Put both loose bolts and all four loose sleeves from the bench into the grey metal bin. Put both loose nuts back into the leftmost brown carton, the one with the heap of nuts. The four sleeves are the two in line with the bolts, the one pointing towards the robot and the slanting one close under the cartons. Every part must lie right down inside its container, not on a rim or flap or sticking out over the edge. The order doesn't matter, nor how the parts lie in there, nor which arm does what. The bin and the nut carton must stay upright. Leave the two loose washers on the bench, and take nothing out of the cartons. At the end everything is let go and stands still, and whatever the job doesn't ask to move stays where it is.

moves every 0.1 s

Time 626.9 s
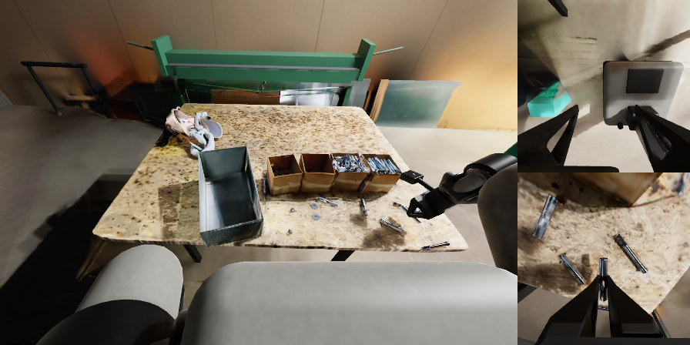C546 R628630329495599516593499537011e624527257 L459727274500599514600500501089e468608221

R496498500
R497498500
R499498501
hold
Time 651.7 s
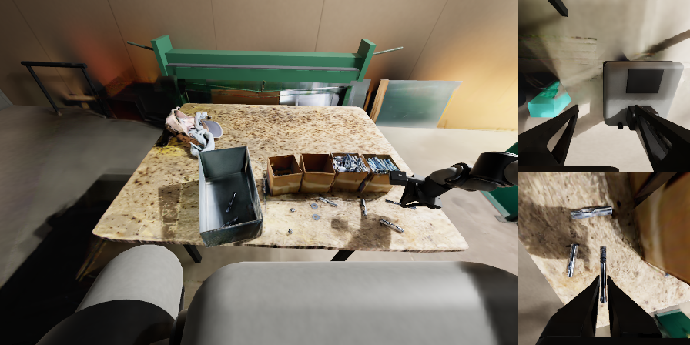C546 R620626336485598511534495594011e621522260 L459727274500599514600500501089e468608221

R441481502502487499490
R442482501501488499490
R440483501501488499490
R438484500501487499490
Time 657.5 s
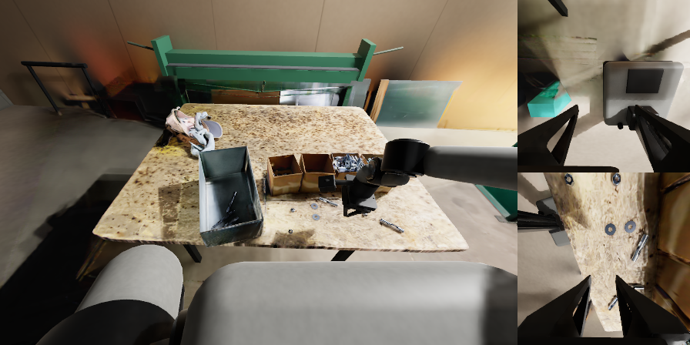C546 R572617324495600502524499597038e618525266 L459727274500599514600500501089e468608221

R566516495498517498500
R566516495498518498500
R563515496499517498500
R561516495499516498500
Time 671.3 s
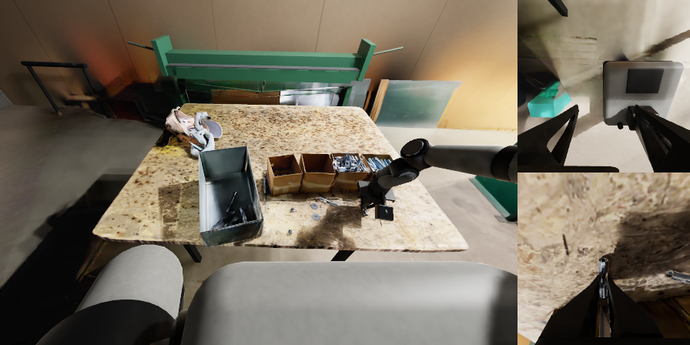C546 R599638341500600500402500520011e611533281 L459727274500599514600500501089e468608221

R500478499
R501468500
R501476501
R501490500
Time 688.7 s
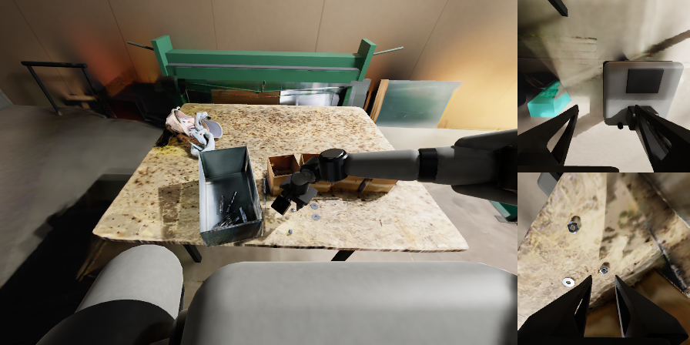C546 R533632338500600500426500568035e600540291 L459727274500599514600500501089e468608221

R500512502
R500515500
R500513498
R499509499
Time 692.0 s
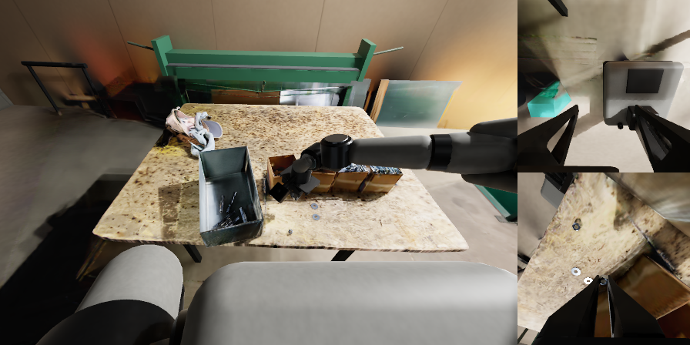C546 R533618340501600499436501576013e600534291 L459727274500599514600500501089e468608221

R494446533501516500490
R490454540501516500490
R488472545500515500490
R488486544500513500490
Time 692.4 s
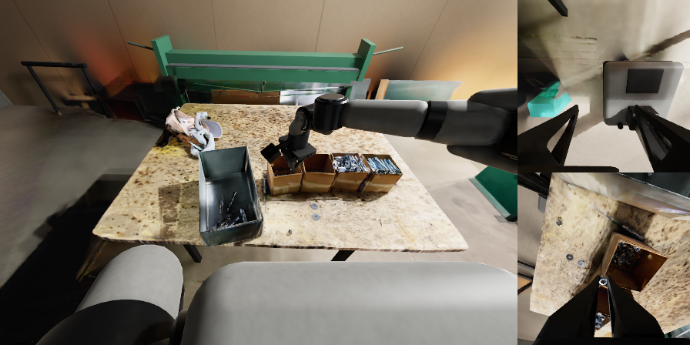C546 R530601356501600501454500589013e594530296 L459727274500599514600500501089e468608221

R489507537500512500490
R490523528499511500490
R493543518499512500490
R495554514500514500490
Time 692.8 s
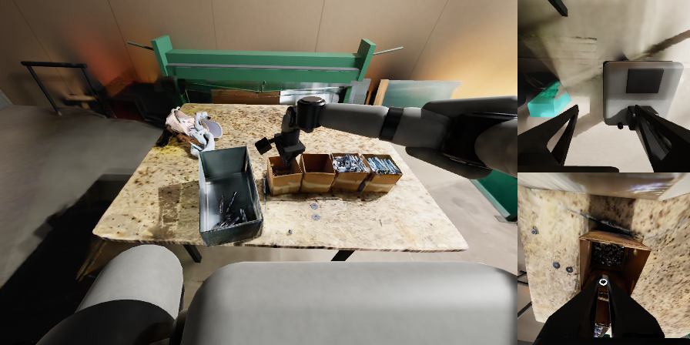C546 R527611367501600499471501596013e585537302 L459727274500599514600500501089e468608221

R495552509501512500490
R496546504500510500490
R497533503501506500490
R499524503502504500490
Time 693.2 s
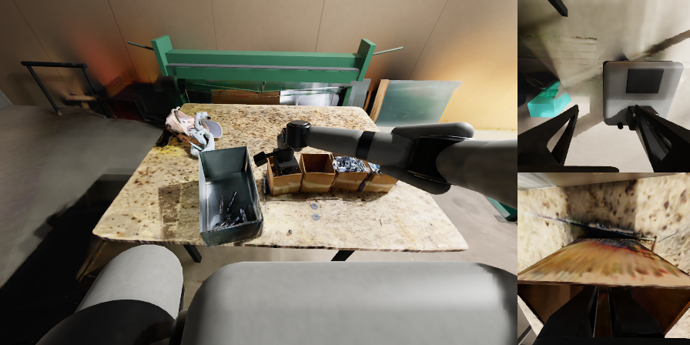C546 R526627368500600498483502598013e579547304 L459727274500599514600500501089e468608221

R500512504502502500514
R500505504502501500513
R501501505502500500511
R501500504
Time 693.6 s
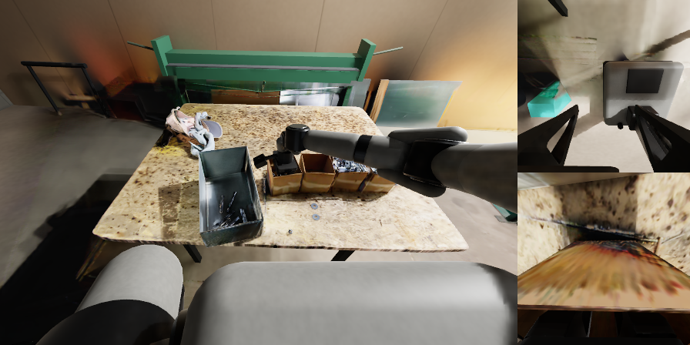C546 R526629368500600498484502599024e578549304 L459727274500599514600500501089e468608221

R501501504
R501501504
R501501502
hold
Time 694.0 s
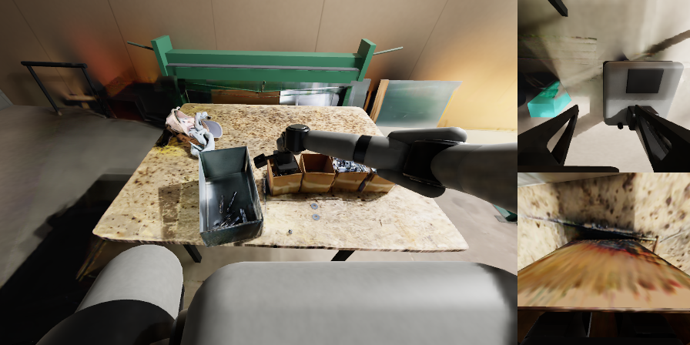C546 R526629369500600499484501599024e578549304 L459727274500599514600500501089e468608221

hold
hold
R500485500500496500500
R500471500500493500500
R502450498500488499500
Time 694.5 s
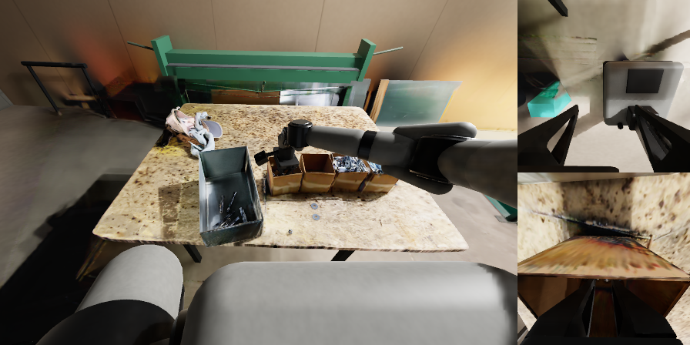C546 R526623369501600501478499598024e581545303 L459727274500599514600500501089e468608221

R500437495500484500500
R501441486499483500512
R504451479499486499512
R505473467498488499508
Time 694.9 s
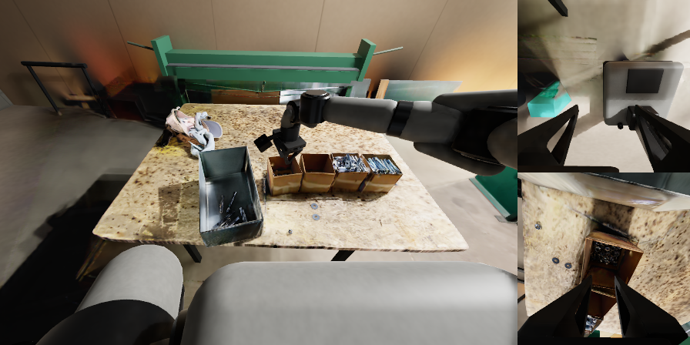C546 R526602364500600502458498591035e588533300 L459727274500599514600500501089e468608221

R505489459498488499500
R506513448498485499500
R506525445499483499500e522492481
R506533445499483499500e518497483
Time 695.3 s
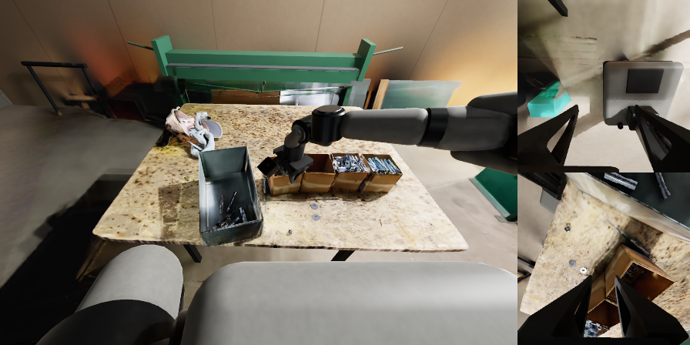C546 R527608344501600500439501579035e597529294 L459727274500599514600500501089e468608221

R505535450500483500500
R503535454500483500500
R504539451498483500500
R502534458499486500500
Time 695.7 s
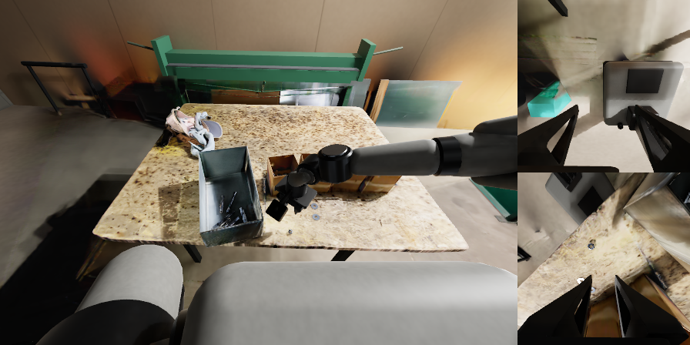C546 R529623326501600500422501563035e601532290 L459727274500599514600500501089e468608221

R501529467499488500500
R500522478500492500500
R500518485499496500500
R499510492
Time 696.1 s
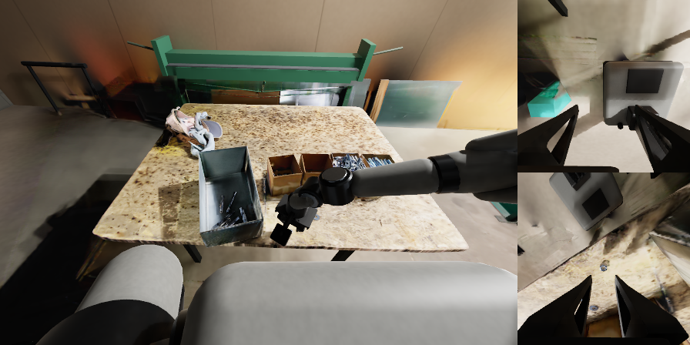C546 R529631317501600500416501555035e602535289 L459727274500599514600500501089e468608221

R499503496
hold
hold
hold
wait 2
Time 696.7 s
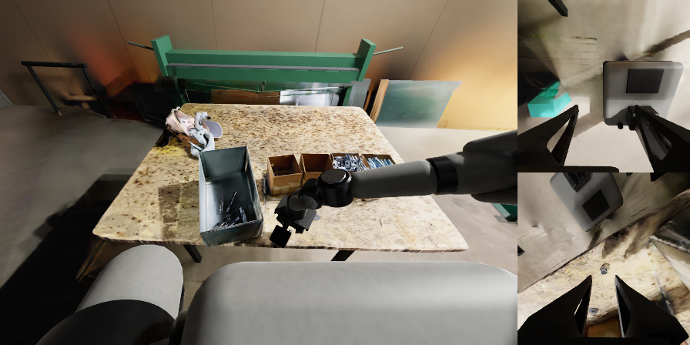C546 R529632317501600499416501554035e601535289 L459727274500599514600500501089e468608221

hold
hold
R502506501
R503513502
R502515499
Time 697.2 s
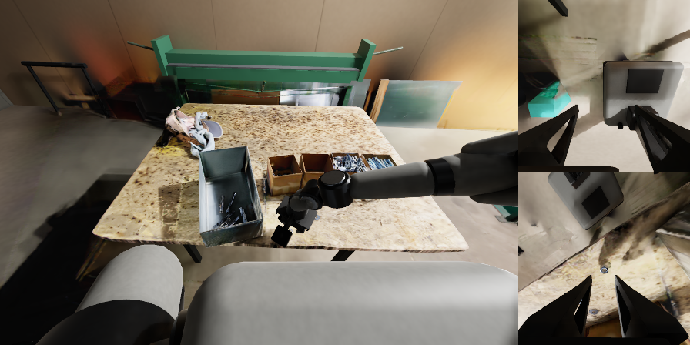C546 R530635318501600500417501555035e601536289 L459727274500599514600500501089e468608221

R498513496
R497509497
R498506499
R498504498500499501489
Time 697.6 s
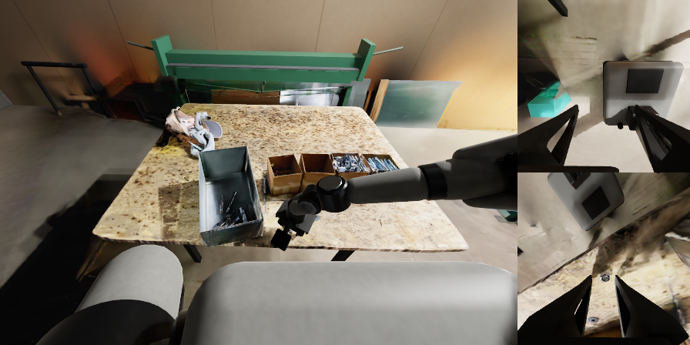C546 R530638318501600500416501555034e601539290 L459727274500599514600500501089e468608221

R498504498500499501489
R499503497500500501469
R499501498500500500476
R497500499500500501488
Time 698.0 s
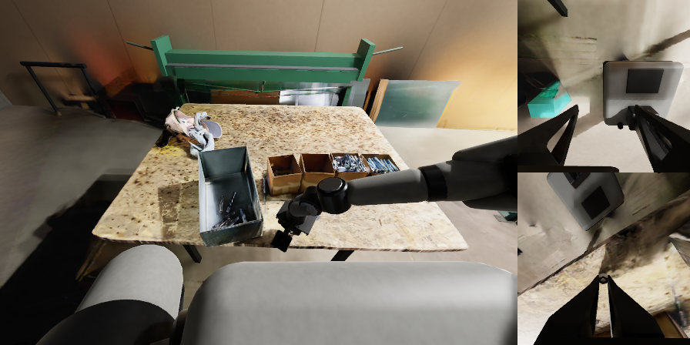C546 R530639317501600500416500555013e601539290 L459727274500599514600500501089e468608221

R497500499500499501488
R497500499500500501488
R498495499
R497489499
R499478500
R500468500
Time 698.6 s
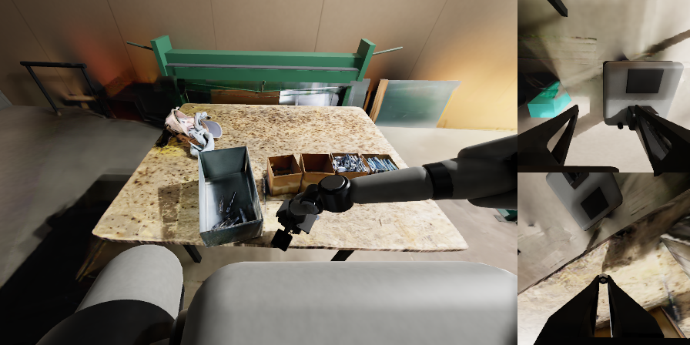C546 R530635317500600501416499554013e601537289 L459727274500599514600500501089e468608221

R501477501
R502490502
R502498497
R502498497
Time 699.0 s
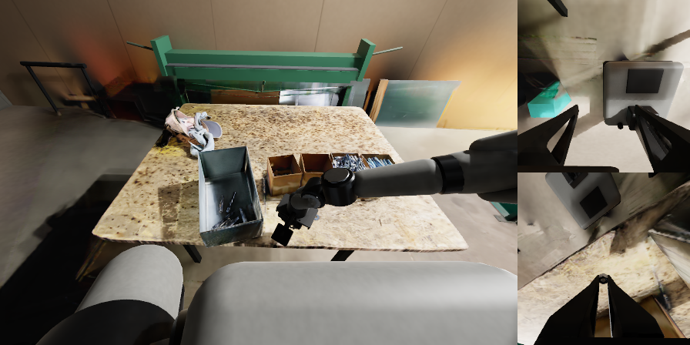C546 R529631318499600502416498554013e602534288 L459727274500599514600500501089e468608221

R502498497
R501499497
R501499498
hold
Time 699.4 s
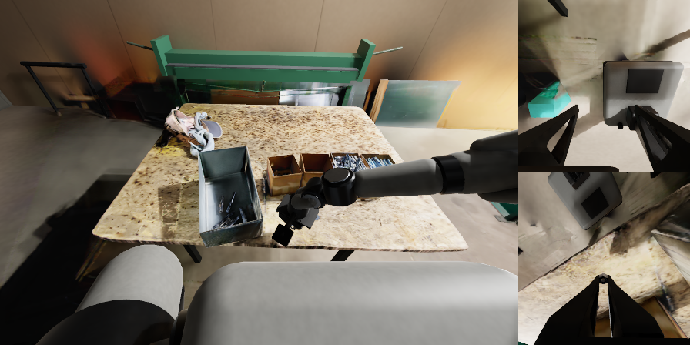C546 R530631318500600501416500555013e602534288 L459727274500599514600500501089e468608221

hold
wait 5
R500486503500503500490
R499473505500506500490
R499456519501511500490
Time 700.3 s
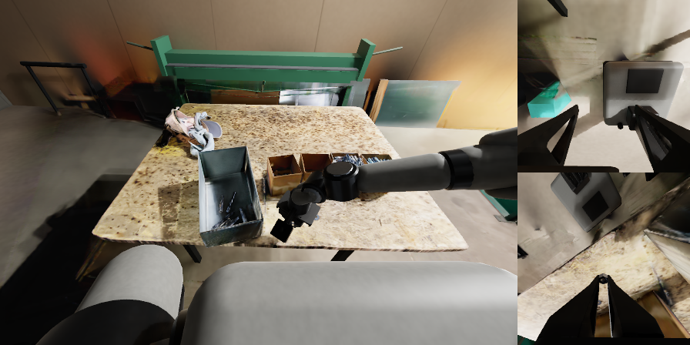C546 R529624318500600499420501560013e603531287 L459727274500599514600500501089e468608221

R500449528501515499490
R500452541502517499490
R498460546501517500490
R497471552500517500490
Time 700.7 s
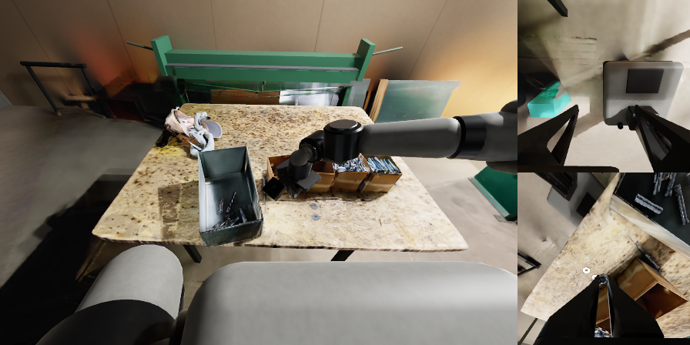C546 R528606334500600500436500576012e601526289 L459727274500599514600500501089e468608221

R497478558501517499490
R495489558501516499490
R493497556500516500490
R494514547499515501490
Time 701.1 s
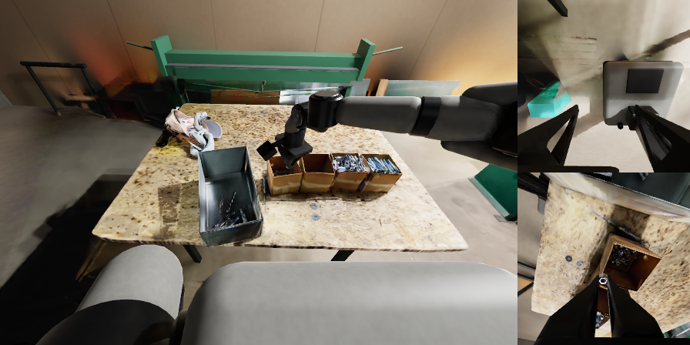C546 R527601357500600501456500590012e592530297 L459727274500599514600500501089e468608221

R494527538499514500490
R495543526499514500490
R495550521500515500490
R496548513501513500490
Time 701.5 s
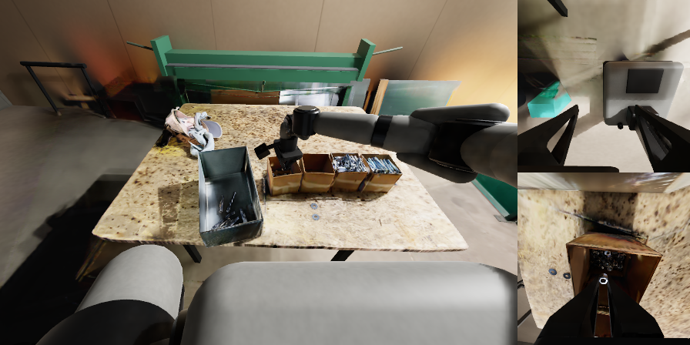C546 R527617367501600498475502597012e582540303 L459727274500599514600500501089e468608221

R496542507502511500490
R497530505502506500490
R499522505502503500490
R500511505502502500514
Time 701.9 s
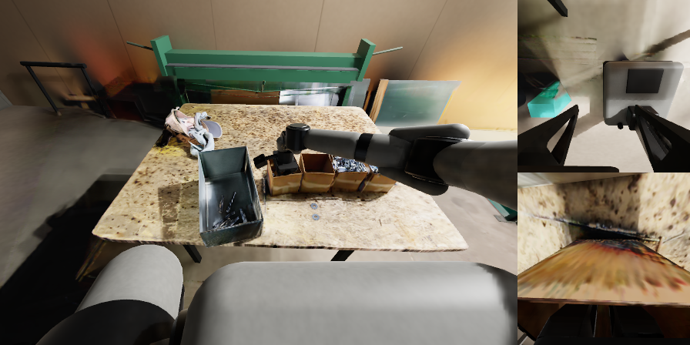C546 R526629367500600498483502599013e578548304 L459727274500599514600500501089e468608221

R500503505502501500514
R500499505502500500512
R501499505
R502500505
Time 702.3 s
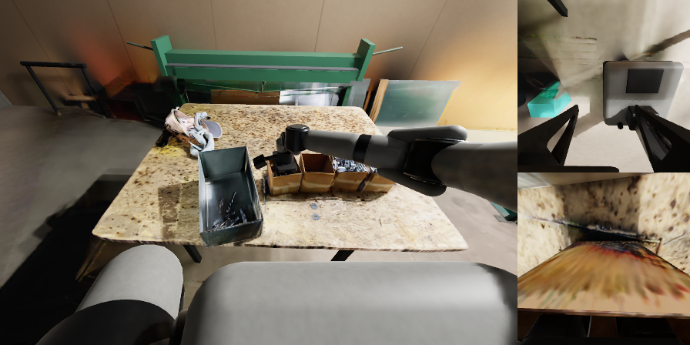C546 R525629367500600498483502599024e578548304 L459727274500599514600500501089e468608221

R502500505
R501500504
hold
hold
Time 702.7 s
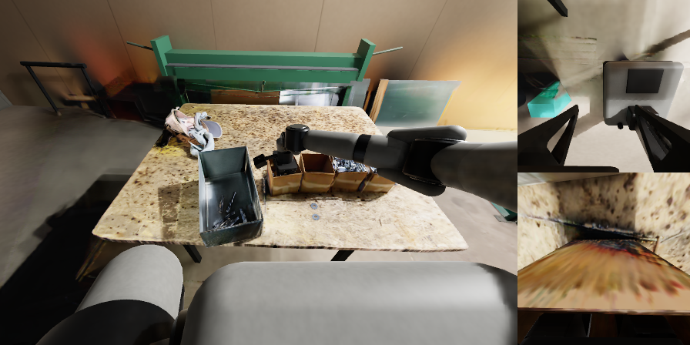C546 R526629369500600499484501599024e578548304 L459727274500599514600500501089e468608221

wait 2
R501485500
R501470499
R503449495
R503437490
